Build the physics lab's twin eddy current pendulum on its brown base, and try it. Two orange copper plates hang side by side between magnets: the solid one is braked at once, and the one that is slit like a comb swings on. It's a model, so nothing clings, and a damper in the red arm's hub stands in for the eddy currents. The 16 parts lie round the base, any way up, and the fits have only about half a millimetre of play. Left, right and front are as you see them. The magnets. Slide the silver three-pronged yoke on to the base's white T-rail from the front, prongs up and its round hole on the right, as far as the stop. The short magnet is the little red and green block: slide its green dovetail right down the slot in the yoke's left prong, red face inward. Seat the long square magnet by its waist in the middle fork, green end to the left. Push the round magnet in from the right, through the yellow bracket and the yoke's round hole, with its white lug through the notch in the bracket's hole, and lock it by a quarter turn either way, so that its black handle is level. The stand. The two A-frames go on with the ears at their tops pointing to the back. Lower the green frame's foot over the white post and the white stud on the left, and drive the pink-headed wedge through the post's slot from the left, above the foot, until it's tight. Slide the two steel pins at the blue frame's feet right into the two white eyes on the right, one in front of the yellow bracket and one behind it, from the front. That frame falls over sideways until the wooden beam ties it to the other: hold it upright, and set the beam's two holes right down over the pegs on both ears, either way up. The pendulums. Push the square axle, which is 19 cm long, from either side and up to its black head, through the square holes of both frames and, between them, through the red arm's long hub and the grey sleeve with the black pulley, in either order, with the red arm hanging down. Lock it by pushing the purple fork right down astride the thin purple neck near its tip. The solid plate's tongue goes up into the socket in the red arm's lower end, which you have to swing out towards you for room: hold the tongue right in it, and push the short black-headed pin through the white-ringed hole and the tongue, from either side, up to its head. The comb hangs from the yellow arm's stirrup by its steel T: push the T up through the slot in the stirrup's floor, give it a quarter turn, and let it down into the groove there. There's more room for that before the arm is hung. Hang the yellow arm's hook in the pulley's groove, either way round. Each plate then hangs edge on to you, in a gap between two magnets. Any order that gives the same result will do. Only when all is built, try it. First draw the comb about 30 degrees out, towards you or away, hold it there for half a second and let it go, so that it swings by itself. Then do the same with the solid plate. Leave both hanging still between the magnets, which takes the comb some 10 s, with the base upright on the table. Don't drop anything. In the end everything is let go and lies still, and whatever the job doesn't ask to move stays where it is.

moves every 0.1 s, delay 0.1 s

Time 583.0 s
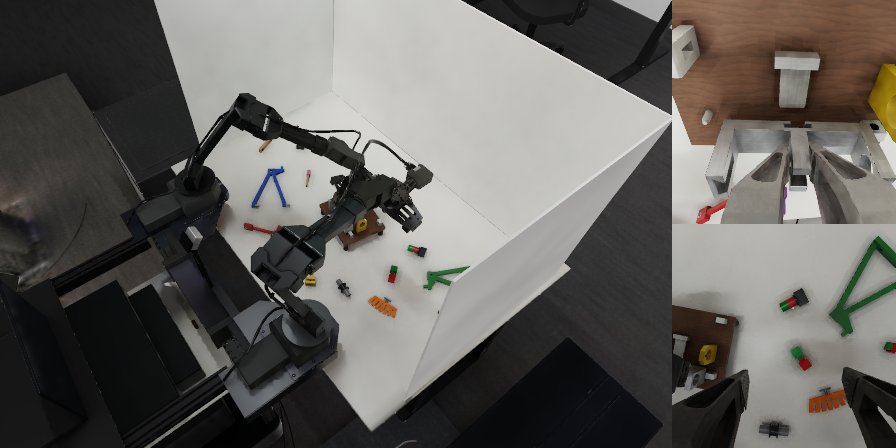C554 R544745429530591528563504423067 L504792465478597487547498412011

L498507503
L499504502
L499502501
hold
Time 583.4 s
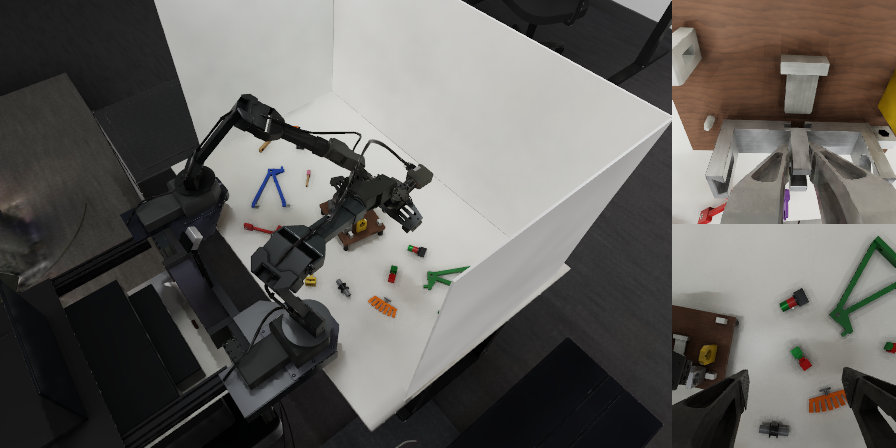C554 R544745429530591528563504423067 L503794466477596487547499412011

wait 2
L501501501
L502502503500501501490
L505502504
L505502505
L504500503
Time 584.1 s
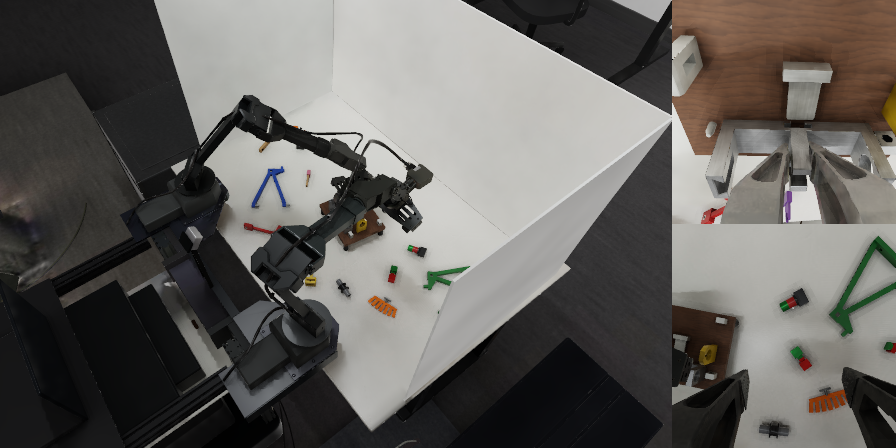C554 R544745429530591528563504423067 L504795467476596487546499411011

L503500502
L502500502
L502500502
L502500502
L502500502
L502500502
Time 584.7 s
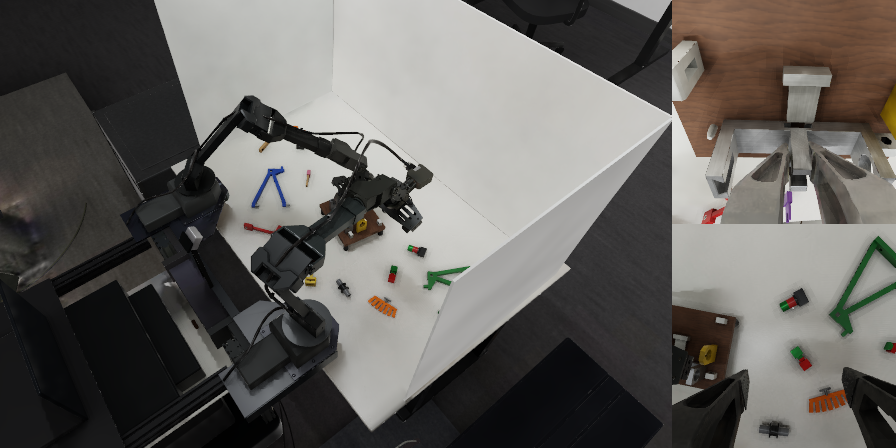C554 R544745429530591528563504423067 L504795467476596487546499411011

hold
hold
hold
L500500499
L501500498
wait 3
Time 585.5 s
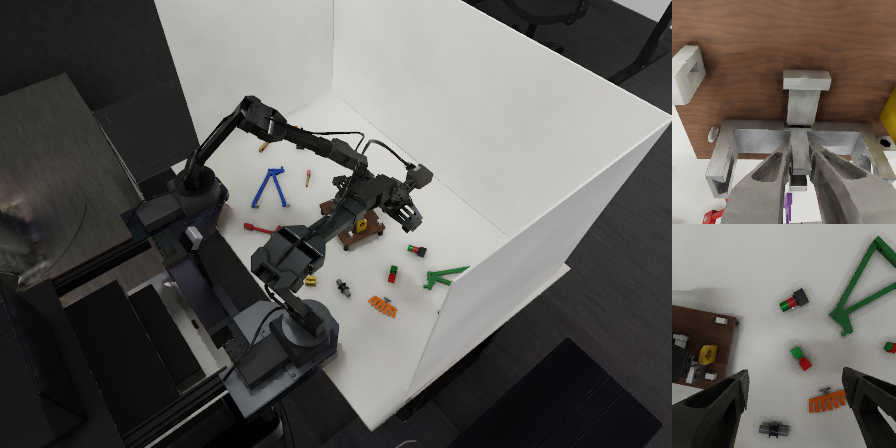C554 R544745429530591528563504423067 L505795468476596487546499411011

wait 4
L500500498500499501490
L501501499
L502500500
L502500500
L502500501
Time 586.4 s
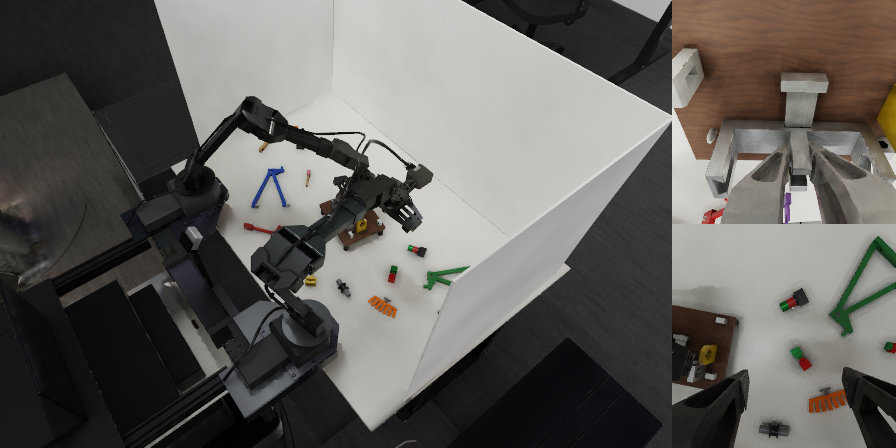C554 R544745429530591528563504423067 L506795467476596487546499411011

L502500502
L503500502
L503501502
L502501502
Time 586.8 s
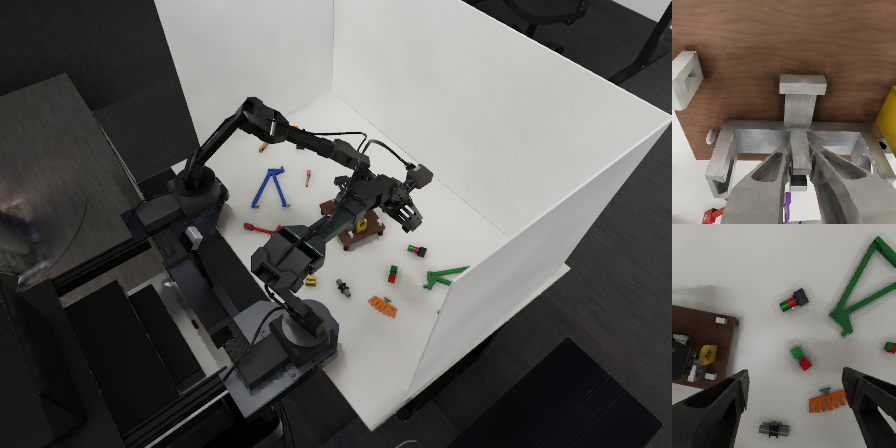C554 R544745429530591528563504423067 L506795467475596487546500411011

L502501502
L502501502
L502501502
L503500502
L502500501
L502500501
hold
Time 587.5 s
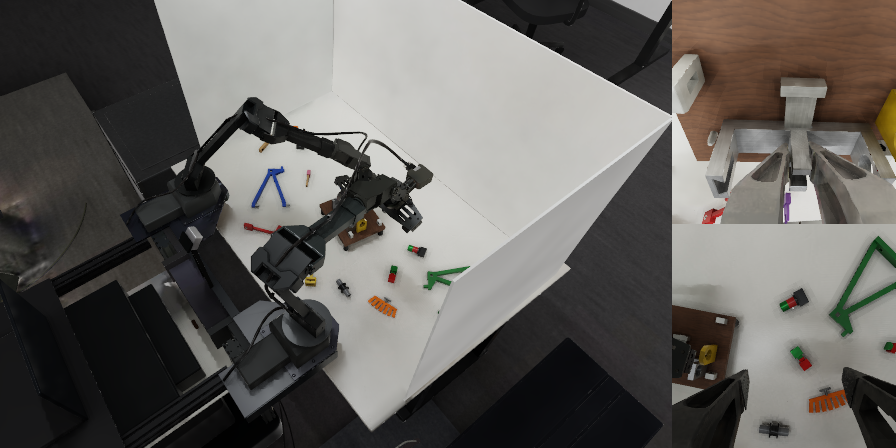C554 R544745429530591528563504423067 L506795468475596487546500411011

hold
hold
L502501502
L505500503
L505500503
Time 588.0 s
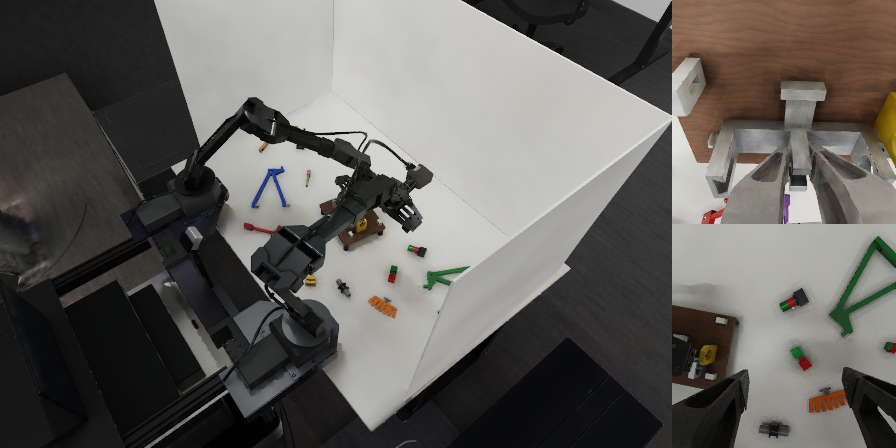C554 R544745429530591528563504423067 L507795468476596487547500412011

L504500503
L505500504
L504500502
L502500502
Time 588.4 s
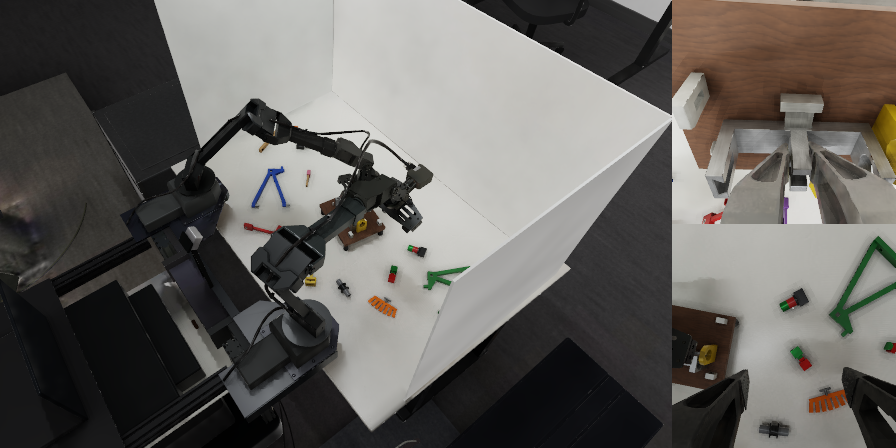C554 R544745429530591528563504423067 L509795469476596487547500412011

hold
hold
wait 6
L501500501
L504500502
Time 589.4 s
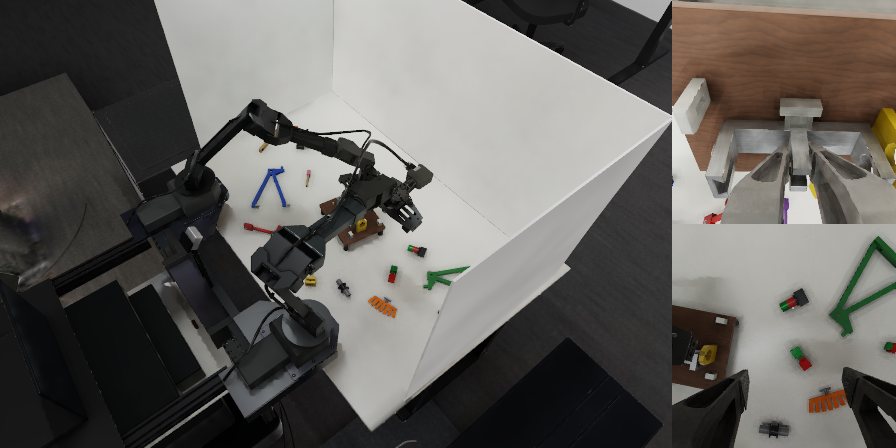C554 R544745429530591528563504423067 L510795470476596487547500412011

L506501503
L507501504
L508501504
L508500505
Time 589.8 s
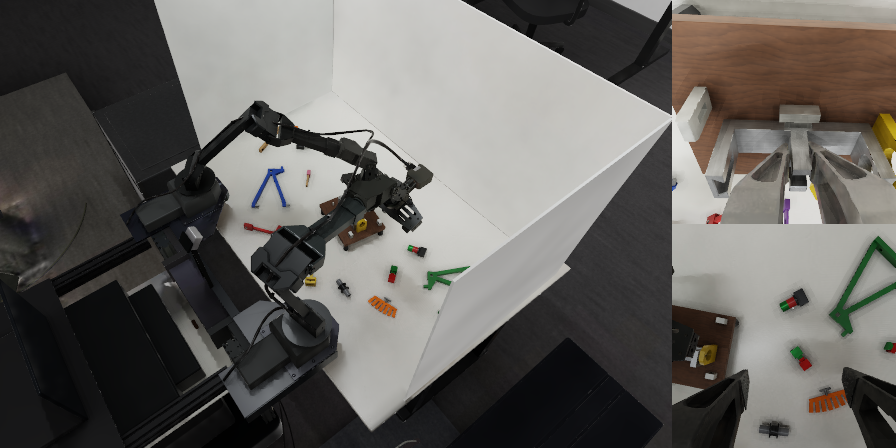C554 R544745429530591528563504423067 L511795470475596487546500411011

L505501503
L503501502
L502501501
L502500501
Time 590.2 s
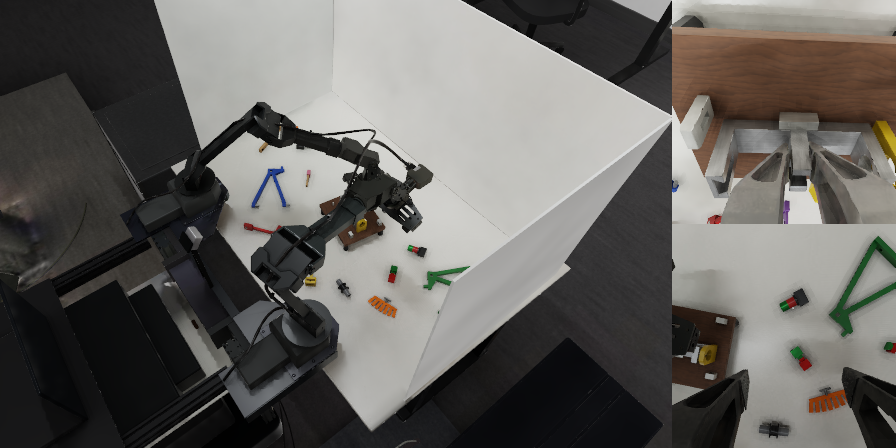C554 R544745429530591528563504423067 L513795471475596487546500411011

L501501501
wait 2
L501500500499500499514
L501501501500500499510
L501500501500500500507
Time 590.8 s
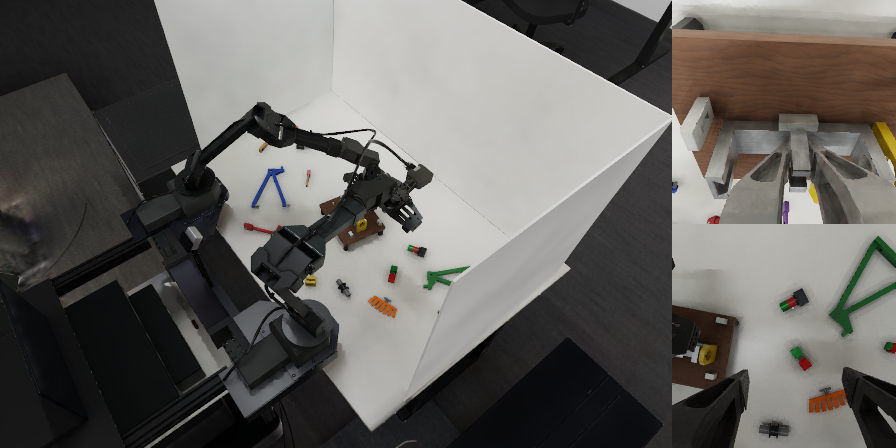C554 R544745429530591528563504423067 L513795471476596487546499411016

L498500500
L498499499
L500498499
L500498499
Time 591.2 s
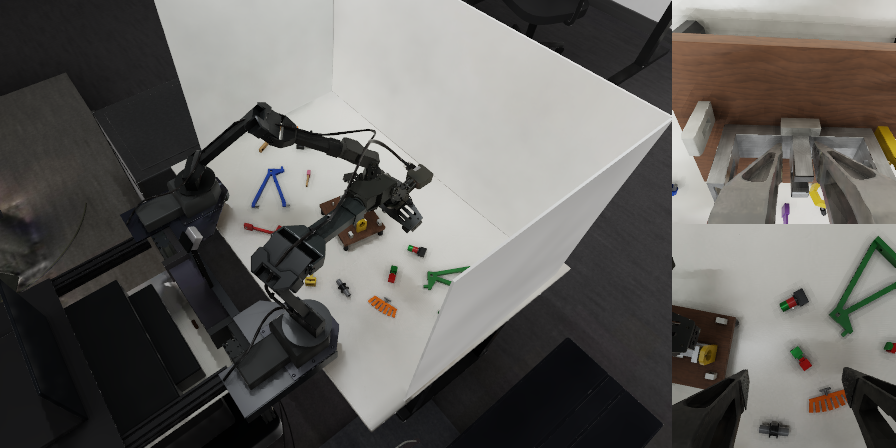C554 R544745429530591528563504423067 L513796472475596487547500411020

hold
L501499499
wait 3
L501493500
L503486501
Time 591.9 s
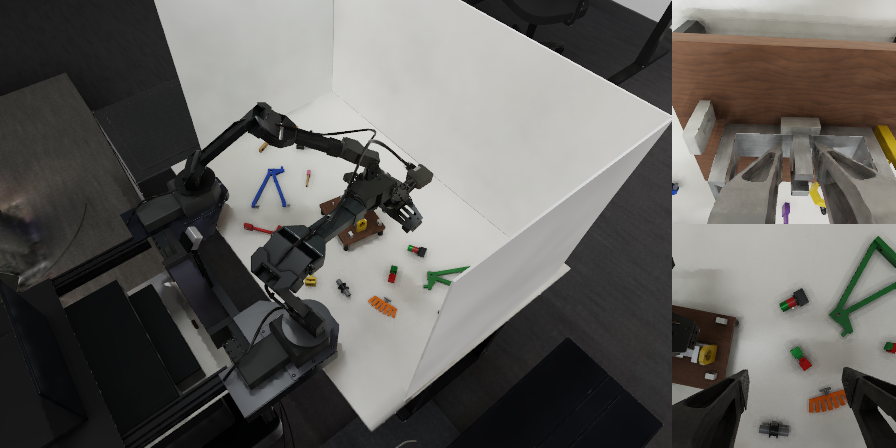C554 R544745429530591528563504423067 L513795472475596487546500411020

L506474502
L509464504
R501504502498493500482 L508467504497505496535
R501507504496487502482 L505474506495509494535
